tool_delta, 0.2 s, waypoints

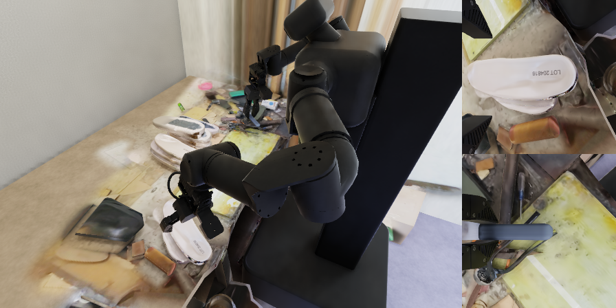R 101 716 1221, -6 99 13, -92 0 -39, 27. L -150 695 520, -24 91 35, -82 0 -57, 108. Camera 806, 0 63 78, 100 0 0

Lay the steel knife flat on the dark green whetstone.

R468474506504501525473 L501500504500500500500
